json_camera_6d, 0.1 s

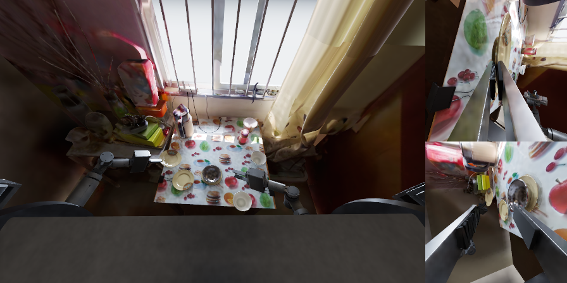R 137 192 853, -84 -18 51, 27 68 68, 46. L -359 131 976, 76 4 65, 50 -68 -54, 3. Base. Camera 976, 0 -59 -81
{"right": {"position": [0.137, 0.192, 0.853], "rotation": [0.471, -0.710, 0.524, 0.272, 0.682, 0.679], "gripper": 0.046}, "left": {"position": [-0.359, 0.131, 0.976], "rotation": [-0.422, -0.732, 0.534, 0.498, -0.680, -0.538], "gripper": 0.003}, "base": [0.000, 0.000, 0.000]}

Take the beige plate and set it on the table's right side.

{"right": {"position": [0.138, 0.191, 0.853], "rotation": [0.470, -0.710, 0.524, 0.271, 0.681, 0.680], "gripper": 0.045}, "left": {"position": [-0.351, 0.133, 0.977], "rotation": [-0.423, -0.731, 0.535, 0.494, -0.681, -0.541], "gripper": 0.000}, "base": [0.000, 0.000, 0.000]}
